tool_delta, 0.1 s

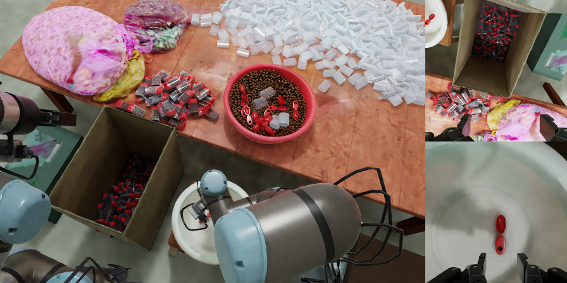R 20 1103 259, 0 100 0, -63 0 77, 44. L -358 607 350, 3 89 45, -100 1 7, 88. Camera 1014, 2 90 44, 100 -2 0

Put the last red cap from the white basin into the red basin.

R501501520500500500501 L500500500500500500501
